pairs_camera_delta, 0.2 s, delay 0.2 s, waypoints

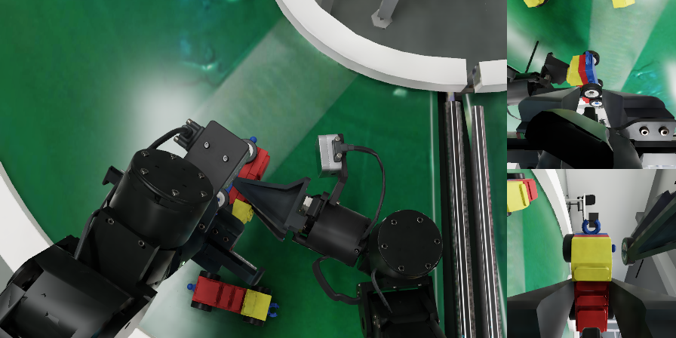R -11 23 628, -90 -42 11, -1 -25 -97, 31. L -41 34 579, 32 -23 92, -82 -56 15, 27. Camera 750, 0 -24 -97

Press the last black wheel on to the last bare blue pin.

R: position x=+0 y=+0 z=-1 rotation rx=+0.2 ry=+0.0 rz=-0.2 grip=-15 | L: position x=+0 y=+2 z=-1 rotation rx=+0.0 ry=+0.1 rz=+0.1 grip=-13
